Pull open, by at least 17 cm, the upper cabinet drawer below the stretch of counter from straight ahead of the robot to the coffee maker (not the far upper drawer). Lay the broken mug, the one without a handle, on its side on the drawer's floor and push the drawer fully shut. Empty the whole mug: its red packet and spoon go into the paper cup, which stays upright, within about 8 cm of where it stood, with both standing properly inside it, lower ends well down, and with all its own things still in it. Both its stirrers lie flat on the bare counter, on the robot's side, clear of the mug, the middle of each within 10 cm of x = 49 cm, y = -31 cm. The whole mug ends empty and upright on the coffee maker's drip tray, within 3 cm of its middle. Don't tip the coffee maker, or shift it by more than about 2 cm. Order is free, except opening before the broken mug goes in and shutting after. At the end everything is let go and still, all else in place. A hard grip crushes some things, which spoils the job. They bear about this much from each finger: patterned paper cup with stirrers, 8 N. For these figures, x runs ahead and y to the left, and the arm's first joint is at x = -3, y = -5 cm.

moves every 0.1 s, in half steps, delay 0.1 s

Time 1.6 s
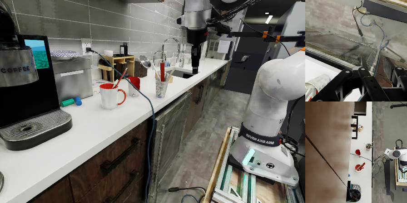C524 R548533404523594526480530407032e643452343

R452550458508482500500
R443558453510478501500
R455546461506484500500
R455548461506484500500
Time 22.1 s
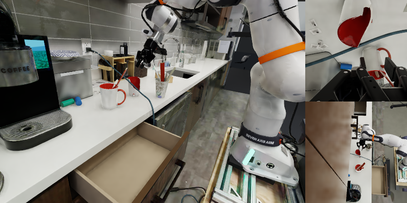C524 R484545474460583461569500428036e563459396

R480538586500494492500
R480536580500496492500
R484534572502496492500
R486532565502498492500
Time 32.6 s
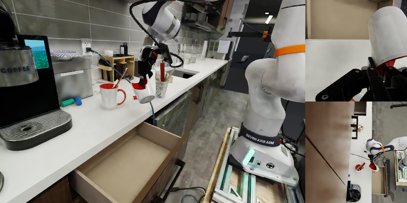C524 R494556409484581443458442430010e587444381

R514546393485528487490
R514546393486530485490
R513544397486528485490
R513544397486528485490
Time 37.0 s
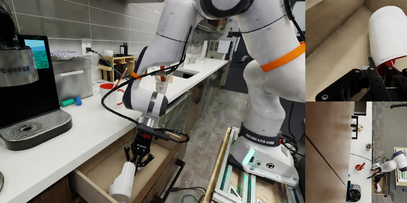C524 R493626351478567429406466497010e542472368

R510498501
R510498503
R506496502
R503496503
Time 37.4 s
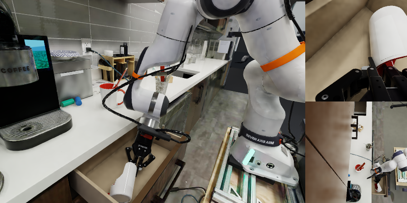C524 R494626350479568429406467496010e542472368

R499496502
R499498504
hold
hold
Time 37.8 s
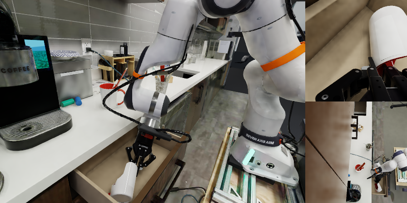C524 R495626351479568430406467496010e543471368

hold
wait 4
R498498501500500500518
R498498501500500500518
R498498499500500500518
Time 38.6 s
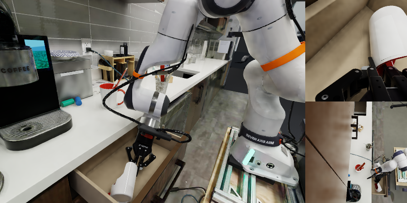C524 R495626351479569431406467496024e543471368

R497496495498500499509
R497496495
R497496495
R497496495
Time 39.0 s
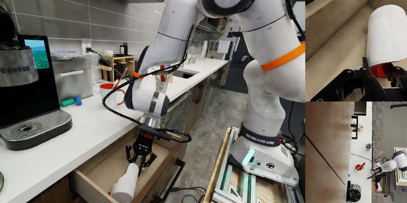C524 R495626351479569431406467496029e543471368

R497496495
R497496495
R499498496
R499498496
R505474516
R513450540
R516418557
R522390565
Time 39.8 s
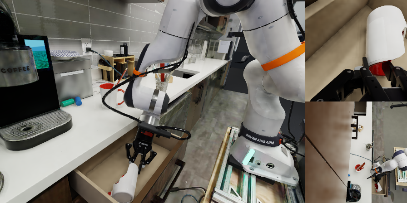C524 R495621357481570431405468494029e548466369

R528382546502500499500
R532384525508496494500
R539406495518490489500
R541428477530484484500
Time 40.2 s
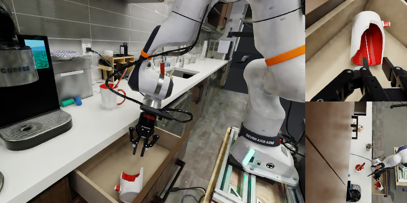C524 R498607362485572432405471491029e557457371

R542448465537478480500
R542460459542476479500
R540466460541474481500
R539470462541474483500
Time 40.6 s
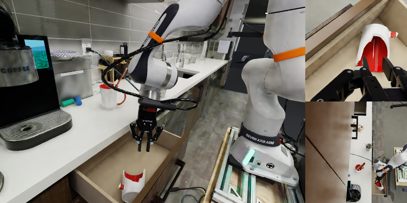C524 R504599354506585448405488470029e570449367

R538472464540472487500
R538474466539472489500
R536478463537470495500
R536480459536468499500
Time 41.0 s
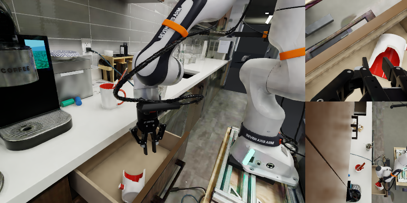C524 R509595349519592466410502455029e576446365

R534484456535466502500
R536486452534464506500
R534492452532464512500
R534496452531462514500
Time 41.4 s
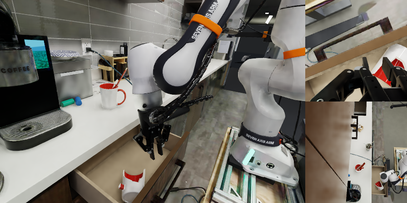C524 R515593342523597492422513439029e581444363

R534500452530464520500
R534504452529464521500
R534508452526466525500
R534510452525466527500
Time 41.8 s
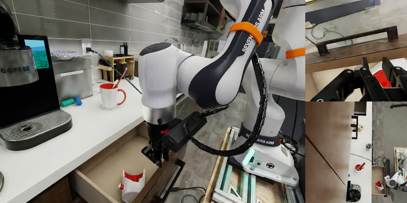C524 R520594336512598513433518428029e585443361

R533512454525468529500
R533512454526470531500
R533518454524472530500
R531524453522474530500
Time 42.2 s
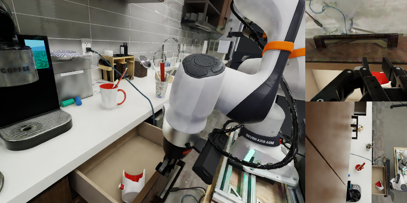C524 R524596330492595529442519421029e586443358

R531548455520478525500
R531570461517482520500
R526592470512490510500
R520600477508494500500
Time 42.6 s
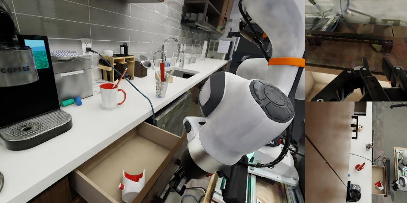C524 R528601326478591535446519418029e583445354

R511598478503496497500
R503588476
R503570478
R498560480
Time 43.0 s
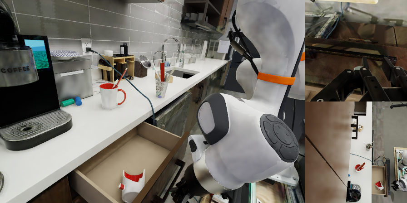C524 R530611325477590537447520418029e575449346

R496552484
R493546488
R495544490
R497542491
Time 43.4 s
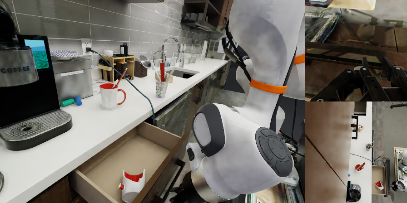C524 R529616325477590537447520418029e571453342

R497540491
R499540491
R499538491
R500532492
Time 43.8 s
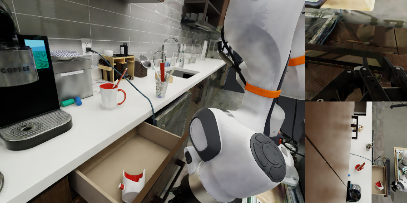C524 R528619325477590537447520418029e569454341

R501528490
R501522490
R503520490
R503520490
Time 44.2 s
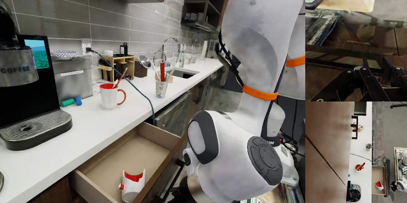C524 R528620325477590537447520418029e567455340

R503520490
R502518492
R502512494
R501506496
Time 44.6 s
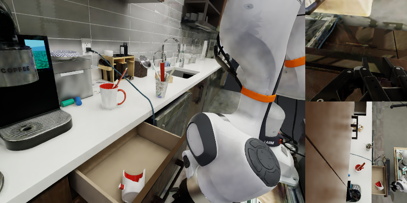C524 R528622324478591536447520417029e566456339

R499502498
hold
R500496500
R500496500
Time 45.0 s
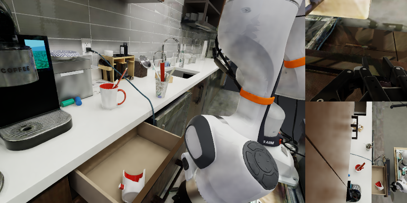C524 R528623324479591536448520417029e566457338

R501496502
R501496502
R501496502
R502496501
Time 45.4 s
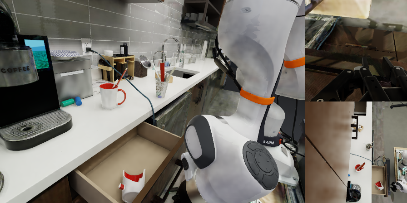C524 R528623324478591536448521417029e566457338

R502496501
R502496501
R492496506
R483496514
R474496517
R467496519
R454496526
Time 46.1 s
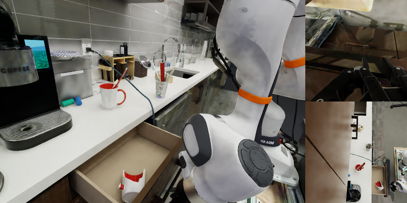C524 R526622326479591537448521417029e565457339

R441498534
R421498547
R402498560
R395500564
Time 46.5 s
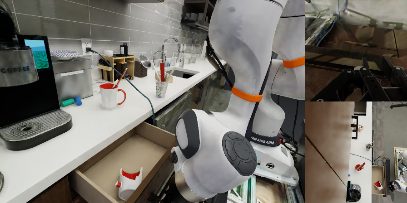C524 R518622331479591535448520417029e563458342

R390502566
R391504567
R397508562
R398510561
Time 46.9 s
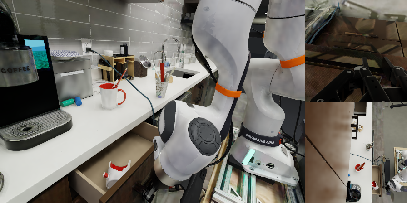C524 R507621338479591535448520417029e560459345

R398510561
R400512559
R400512559
R403512558
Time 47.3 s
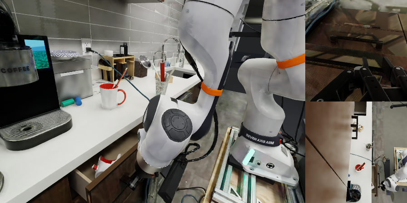C524 R493621347478591535449520417029e555461349

R410512554
R424512544
R434512536
R445514529
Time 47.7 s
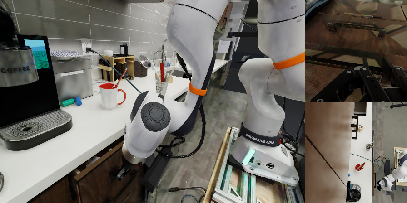C524 R484620352478591536449520417029e552463351

R453514525
R460514521
R468514517
R470514516
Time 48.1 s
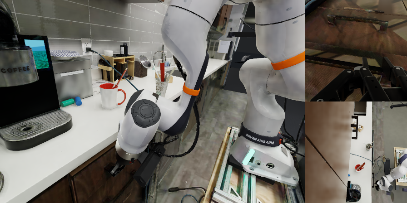C524 R480620355478591536449521417029e550465352

R471514514
R473514513
R471514514
R470514516
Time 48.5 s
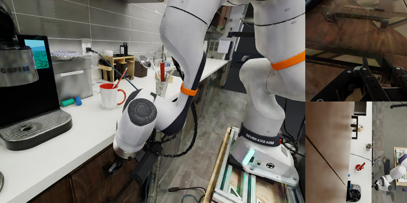C524 R478620356478591536449521417029e550465352

R473514515
R476514511
R481514509
R484514505
